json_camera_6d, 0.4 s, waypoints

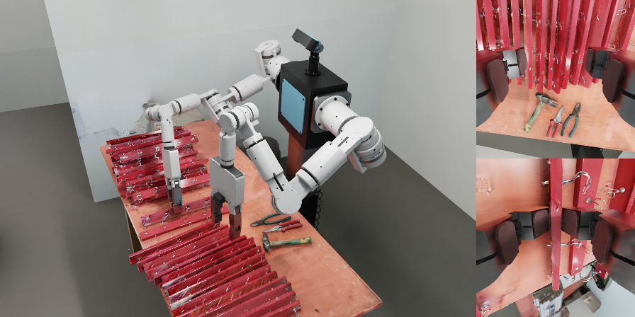R -276 238 1914, 10 99 8, 35 4 -94, 18. L -48 262 1607, -3 85 53, -58 -44 69, 102. Camera 1298, 0 -83 -56
{"right": {"position": [-0.276, 0.238, 1.914], "rotation": [0.933, -0.120, 0.339, 0.346, 0.044, -0.937], "gripper": 0.018}, "left": {"position": [-0.048, 0.262, 1.607], "rotation": [-0.817, 0.282, -0.503, -0.576, -0.444, 0.687], "gripper": 0.102}}

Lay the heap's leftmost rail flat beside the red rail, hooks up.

{"right": {"position": [-0.290, 0.247, 1.902], "rotation": [0.946, -0.075, 0.317, 0.309, -0.094, -0.946], "gripper": 0.018}, "left": {"position": [-0.047, 0.262, 1.609], "rotation": [-0.821, 0.282, -0.496, -0.570, -0.452, 0.686], "gripper": 0.102}}
